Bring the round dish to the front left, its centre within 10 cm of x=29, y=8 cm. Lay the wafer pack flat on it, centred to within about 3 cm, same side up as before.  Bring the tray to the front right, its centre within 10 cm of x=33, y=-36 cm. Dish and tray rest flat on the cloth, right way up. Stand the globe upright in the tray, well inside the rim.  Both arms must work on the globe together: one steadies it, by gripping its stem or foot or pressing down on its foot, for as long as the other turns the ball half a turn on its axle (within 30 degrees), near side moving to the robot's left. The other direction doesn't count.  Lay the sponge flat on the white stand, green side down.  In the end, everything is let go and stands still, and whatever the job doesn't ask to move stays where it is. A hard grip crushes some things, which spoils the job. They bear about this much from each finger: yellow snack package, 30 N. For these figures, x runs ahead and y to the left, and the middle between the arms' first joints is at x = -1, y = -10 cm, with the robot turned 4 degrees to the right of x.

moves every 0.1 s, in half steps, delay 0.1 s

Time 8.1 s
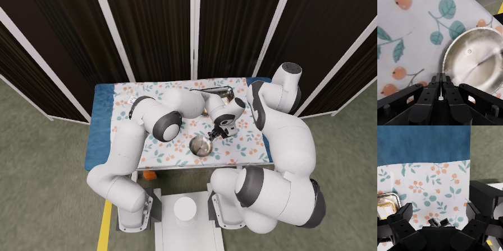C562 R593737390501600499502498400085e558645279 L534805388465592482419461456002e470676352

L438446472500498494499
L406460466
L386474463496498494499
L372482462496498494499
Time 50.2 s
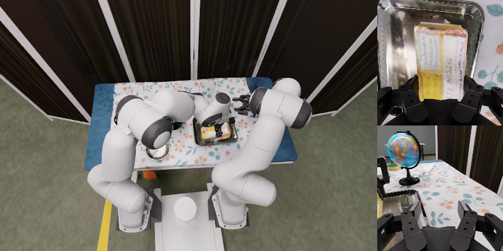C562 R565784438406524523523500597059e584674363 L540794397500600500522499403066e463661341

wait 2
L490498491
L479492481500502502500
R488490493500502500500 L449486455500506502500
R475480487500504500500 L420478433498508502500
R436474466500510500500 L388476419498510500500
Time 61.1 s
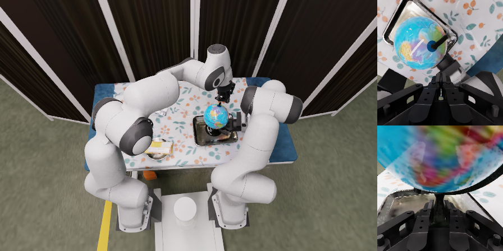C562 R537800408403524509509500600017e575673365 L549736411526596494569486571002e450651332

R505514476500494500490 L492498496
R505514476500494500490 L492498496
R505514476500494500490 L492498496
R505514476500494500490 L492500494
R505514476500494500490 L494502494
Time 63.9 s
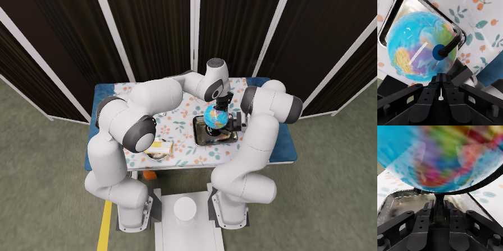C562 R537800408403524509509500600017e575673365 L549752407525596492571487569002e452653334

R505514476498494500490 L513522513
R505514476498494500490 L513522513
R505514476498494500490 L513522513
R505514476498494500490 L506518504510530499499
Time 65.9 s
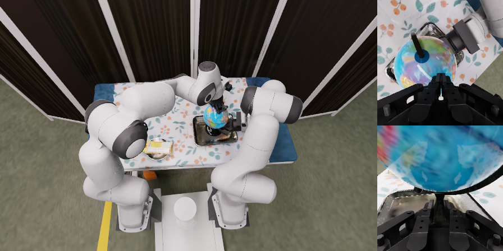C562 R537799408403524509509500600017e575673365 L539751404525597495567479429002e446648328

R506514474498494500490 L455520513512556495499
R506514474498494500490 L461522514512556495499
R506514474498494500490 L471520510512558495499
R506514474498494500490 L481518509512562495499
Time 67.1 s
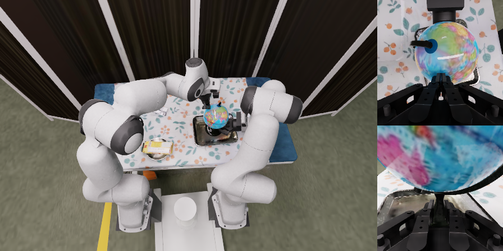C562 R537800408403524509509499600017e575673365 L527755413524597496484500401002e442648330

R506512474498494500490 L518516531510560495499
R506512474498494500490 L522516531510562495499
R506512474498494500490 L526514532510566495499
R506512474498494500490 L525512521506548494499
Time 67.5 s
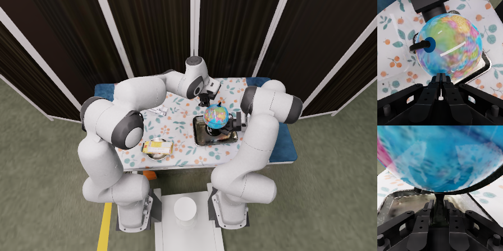C562 R537800408403524509509499600017e575673365 L527757418524597497450509414002e442651335

R506512474498494500490 L523508513500528494499
R506512474498494500490 L520504505496514496499
R506512474498494500490 L518502499496506498499
R506512474498494500490 L518502497496504498499
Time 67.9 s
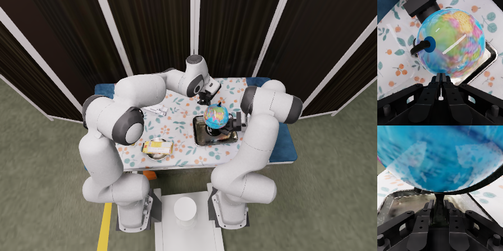C562 R537800408403524509509499600017e575673365 L528758420524597496441512420002e441652338

R506512474498494500490 L518502497494502498499
R506512474498494500490 L518502497494502498499
R506512474498494500490 L516502497494502498499
R506512474498494500490 L516500495
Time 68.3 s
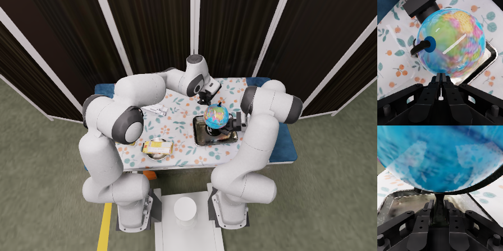C562 R537800408403524509509499600017e575673365 L528758420524597496440512421002e441652339

R506512474498494500490 L514500493
R506512474498494500490 L514500493
R506512474498494500490 L514500493
R503506486498494500490 L508488502
R500500500498494500490 L499478512
R500500500498494500540 L493444516
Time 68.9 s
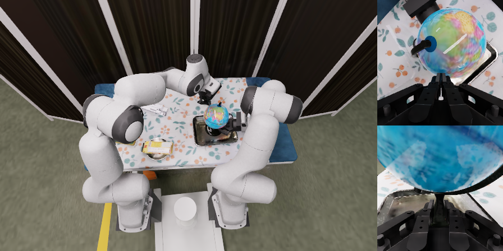C562 R537800408403524509509499600017e575673365 L528758421524597495440511421002e441653339

R500500500498494500540 L487412521
R500500494496494500540 L445410511498494500499
R501496490496496500531 L406418495500488502499
R501492488496496502519 L364452470500484506540
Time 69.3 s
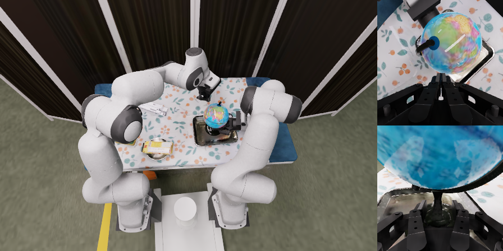C562 R537801410403524508508499600047e575674366 L526751423524597493440510421002e440652338

R501490486496496502506 L336482452502482508540
R501488488496496502500 L321512438503480512540
R501488488 L316530431503478512540
R500488492 L318538433505478512540
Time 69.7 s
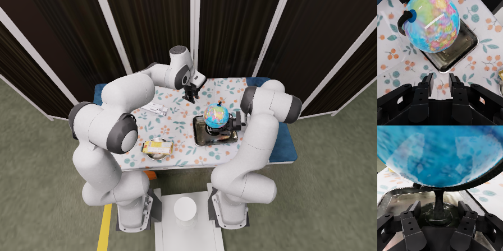C562 R537801409403525507507500600060e576674366 L506750420521597492444506417032e438646327

R500486494 L323540440507478510540
R514484497 L327542444510478509536
R530482498 L331542446510476509524
R558476497 L331542446510476509512
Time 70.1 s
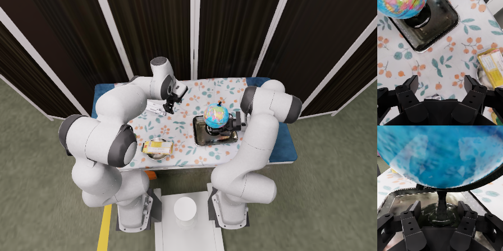C562 R537800408403524505505501600060e576674365 L478760411515599493452501413084e438643314

R584470497 L333544446510476509500
R602466498 L337544448510478509500
R610464498 L339546449510478507500
R604452500502502500525 L339548451510478509500
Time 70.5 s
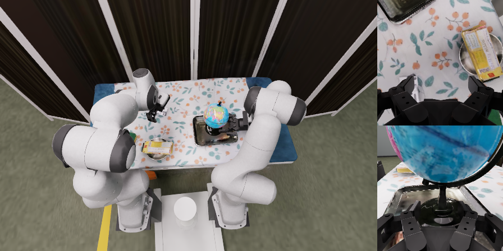C562 R550797407403524505505501600060e580673363 L454769404511599495459500409085e437642309

R594442503502502500525 L337550450510478509500
R579424523502502500523 L337552450507478510500
R568410540502500500510e493470476 L337554450507480512500
R548436539e491484489 L338560455507480512500
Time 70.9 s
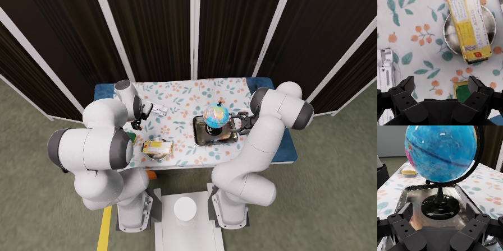C562 R564788409403523506507501600084e584671360 L431779397508600497469499405085e434642310

R534470532 L344568457505482512500
R513498517 L362578464505482510500
R502510506 L379586471504484508500
R496512500 L413572481504486504500
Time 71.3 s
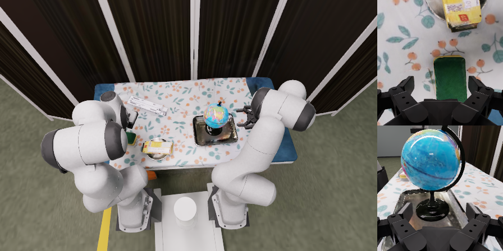C562 R568783413403524507507500600084e584670359 L412787392502600499475499403085e430642313

R498512500 L438558490502486504500
R498512500 L464532498504488502500
R500512500e487510515 L480512505504490502500
R500510502e487510515 L483496511506492502500
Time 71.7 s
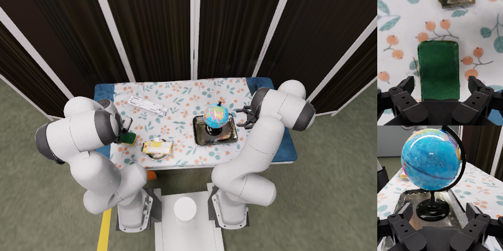C562 R568783412403524506506501600084e583670359 L404797388501600498478498403085e422645321

R500508504 L483490511506492504500
R500506508 L483490511506492504500
R500502508 L483490511504492504500
R502498508504504500500 L486490507504494502500
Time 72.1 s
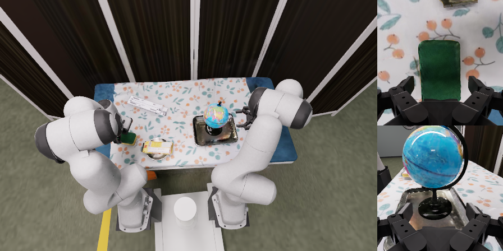C562 R568785412403524504504502600084e582671361 L404797389501600499479499402085e422645322

R502496506504504500500 L488492505
R502496504 L492494502
R498496502 L498496500
R496498502 L500496498
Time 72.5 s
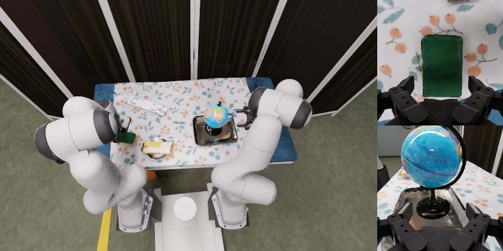C562 R568785413403524505505500600084e582672361 L402797390500600500481500402085e421645322

R496498500 L502496498
L502496498
L502496498
L502496498
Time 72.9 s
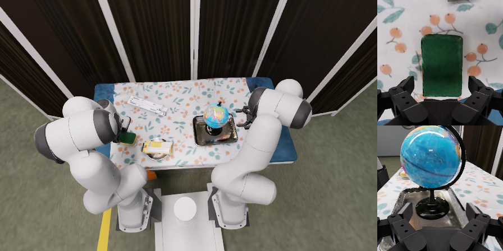C562 R568785413403524505506500600084e582672361 L402796390500600500481500402085e421645322

L502498498
L502498496
L504500496
L504500496
L504500496
L504500496
L504500496
L504500494
L502500496
hold
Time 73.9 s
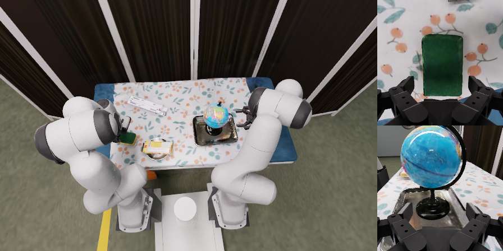C562 R568785413403524505506500600084e582672361 L402796390500600500481500402085e422645321

hold
hold
hold
hold
hold
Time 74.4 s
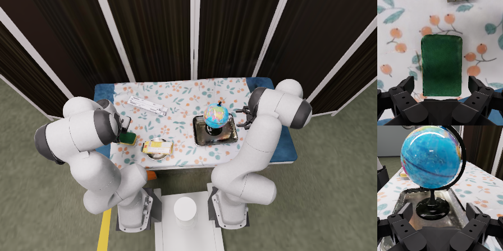C562 R568784413403524505506500600084e582671361 L402796390500600500481500402085e422645321

hold
hold
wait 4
R498486508508498500500 L494516506
R495470518516496501500 L487532509500498500500
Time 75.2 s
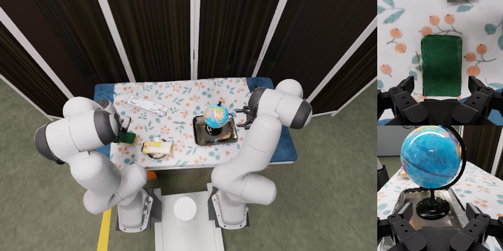C562 R568784413403524506506500600084e582670360 L402796390500600500481500402085e422645322

R487432543536490502500 L487548509
R480398565554484503500 L487564509
R469374590568478506500 L491574514
R462366608574474506500 L495578516
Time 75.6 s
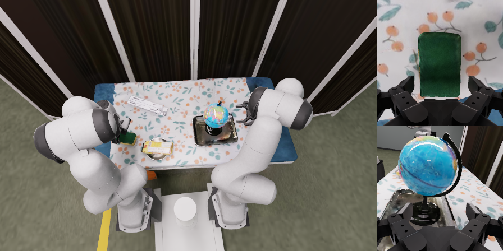C562 R566776418403523507502481598084e580668359 L401799389500600500482500402085e420645323

R451372615578474507500 L499564514
R443382617578474507500 L499546512
R431394612578474509500 L497532514
R422400608578474509500 L495522516
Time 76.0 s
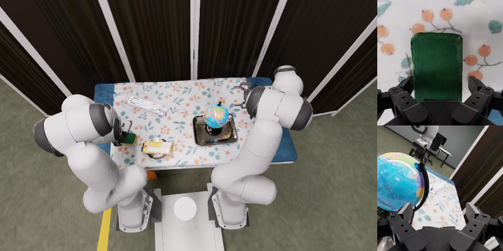C562 R559756435402520505493444583084e577664356 L402805388501600499482499402085e416648329

R408406599580474509500 L493520518502500502477
R397408590580474511500 L493520518502500502477
R381416575580476511500 L493520518502500502478
R370424563580478511500 L493520518502498500493
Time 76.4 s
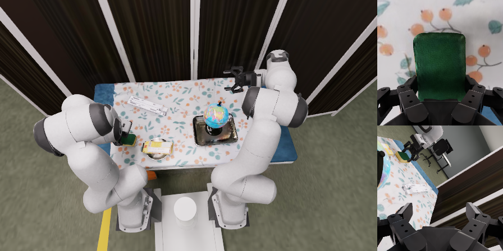C562 R544741450401515501488415552084e573664357 L402805388500600499482499402066e416648329

R359438544580480509500 L495490518
R350446529582482509500 L499462514
R345456511582484509500 L513420525493490478500
R342462497582486511500 L524384529486484457500
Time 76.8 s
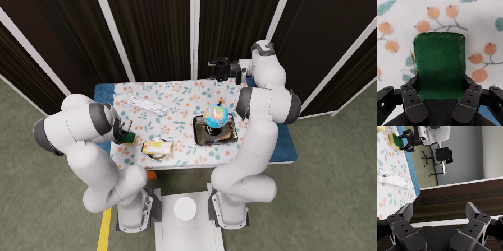C562 R522731457401511496489401511084e567663358 L402804390501600500484500401063e416648329

R341474479579488513500 L539356546482480439500
R340480467579490513500 L548342563482476431500
R340488459579490513500 L556346575484474427500
R340490455579490513500 L565362582484472425500
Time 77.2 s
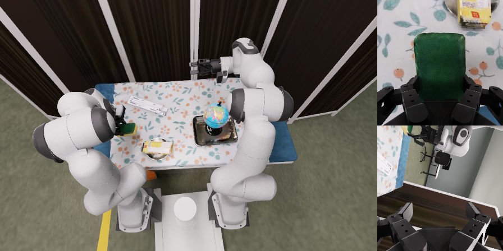C562 R497727455400507493496405468084e560661357 L407787397528596491496492400063e419645323

R340492455579492515500 L573376586483472421500
R342494457579492515500 L575386591483472419500
R354496463573494514500 L577394597481470417500
R366496470567494514500 L576394601479470417500
